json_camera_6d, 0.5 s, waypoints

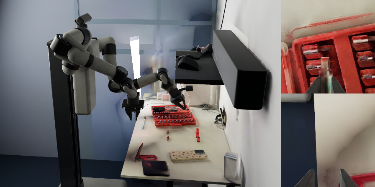R -34 124 1619, 2 87 49, 99 4 -10, 22. L 259 85 1954, 54 81 21, -14 34 -93, 9. Camera 825, 0 -94 -34
{"right": {"position": [-0.034, 0.124, 1.619], "rotation": [0.108, -0.491, 0.865, 0.994, 0.039, -0.102], "gripper": 0.022}, "left": {"position": [0.259, 0.085, 1.954], "rotation": [0.829, -0.474, -0.296, -0.140, 0.336, -0.931], "gripper": 0.009}}

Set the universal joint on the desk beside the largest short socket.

{"right": {"position": [-0.034, 0.124, 1.619], "rotation": [0.107, -0.491, 0.865, 0.994, 0.038, -0.101], "gripper": 0.023}, "left": {"position": [0.230, 0.153, 1.820], "rotation": [0.664, -0.314, -0.679, -0.624, 0.268, -0.734], "gripper": 0.000}}
